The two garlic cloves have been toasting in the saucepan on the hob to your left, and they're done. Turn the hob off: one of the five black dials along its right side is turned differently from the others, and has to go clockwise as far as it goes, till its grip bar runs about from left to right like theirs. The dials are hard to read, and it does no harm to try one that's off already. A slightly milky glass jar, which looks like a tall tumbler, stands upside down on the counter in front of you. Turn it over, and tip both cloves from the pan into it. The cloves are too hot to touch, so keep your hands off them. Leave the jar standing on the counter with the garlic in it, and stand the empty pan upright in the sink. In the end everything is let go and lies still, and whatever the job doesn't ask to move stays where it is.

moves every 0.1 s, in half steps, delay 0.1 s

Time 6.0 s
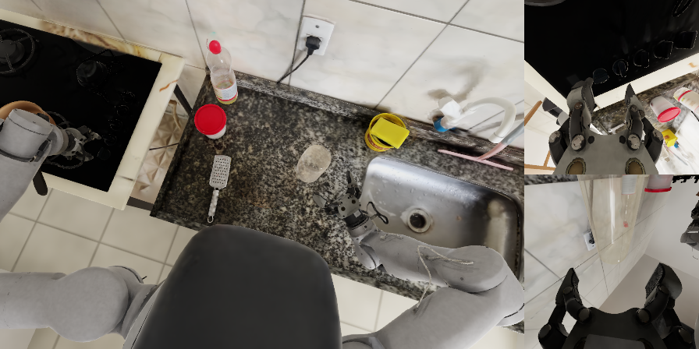C577 R552702294447488584415499447121e603635229 L369708324500597526556478580052e357633229

L489530478467394555500e767166781
L489530478467394555500e767166781
L489530478467394555500e767166781
L489530478467394555500e767166781
L489530478467394555500e767166781
L489530478467394555500e767166781
L489530478467394555500e767166781
L489530478467394555500e767166781
L489530478467394555500e767166781
L489530478467394555500e767166780
L489530478467394555500e767166780
L489530478467394555500e767166780
L489530478467394555500e767166780
L489530478467394555500e767166780
L489530478467394555500e767166780
L489530478467394555500e767166780
L489530478467394555500e767166780
L489530478467394555500e767166780
L489530478467394555500e767166780
L489530478467394555500e767166780
L489530478467394555500e767166780
L495510491508490506500
L492520482518482509500
L493518477508488506500
L497516484506486506500
L493514490512480511500
L497516484507488508500
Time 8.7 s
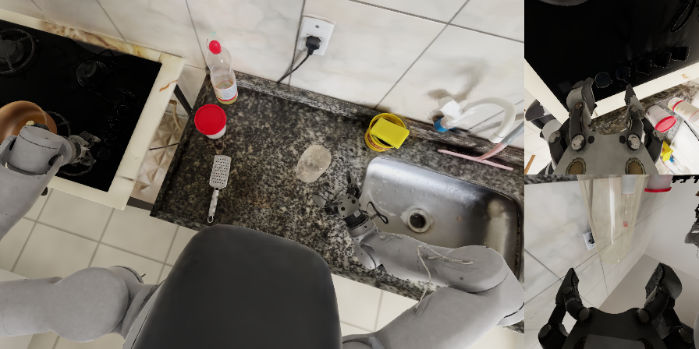C577 R552702294447488584415500447121e603635229 L368711322490593536547472584052e357633223

L499514490505488509500
L496512495507484508500
L502514493507488508500
L501508497504492505500
L502508499502490506500
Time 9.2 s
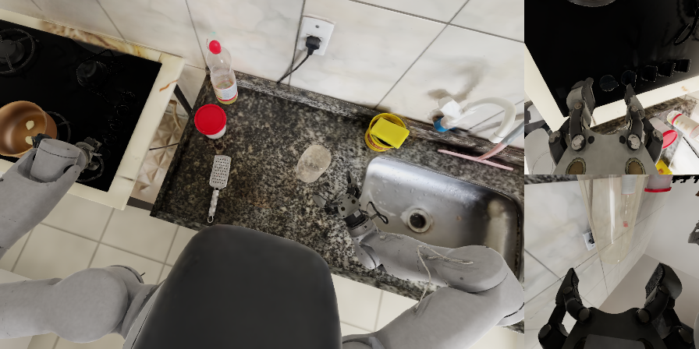C577 R551702294447488584415500447121e603635229 L367714320478589540539471587052e357635222

L499508503504484511500e500524515
L507512502504484511500e500530519
L508508504502492506500
L506502504
hold
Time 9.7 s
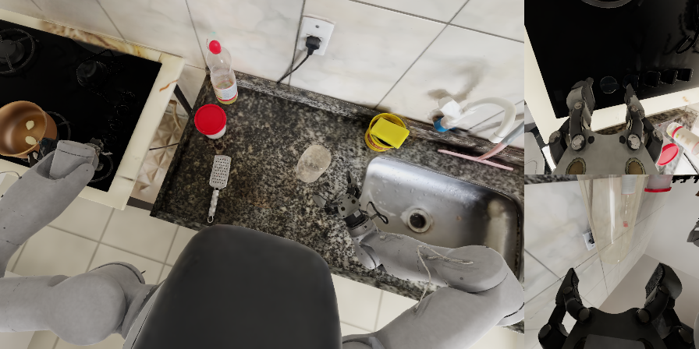C577 R551702294447488584415500447121e603635229 L367716320468586539532471590052e357639225

hold
hold
L499508503
L499516503498498501500
L499518503496498501500
L497510503
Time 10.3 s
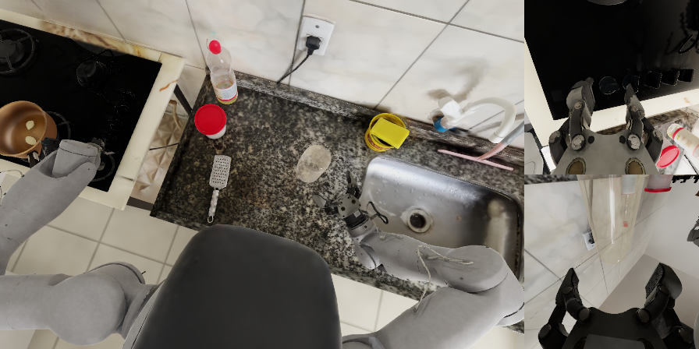C577 R551702294447488584415500447121e603635229 L367718321467587538531472591052e357639227

L499508503496500501500
L499512503
L498514501496498501500
L498514501
L499510503e501510508
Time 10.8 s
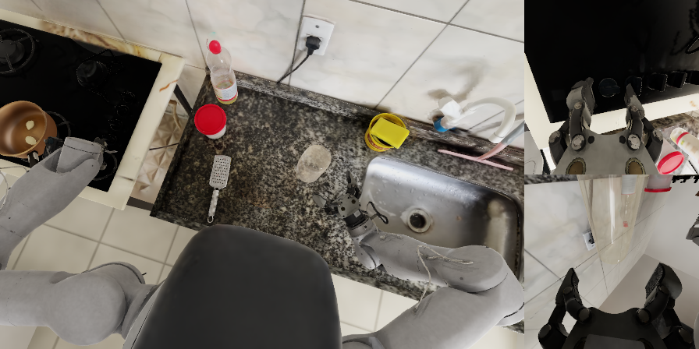C577 R551702294447488584415500447121e603635229 L367721321466587535531475592052e357638230

L498506501e501510502
hold
L496498499
L495500497
L496500499
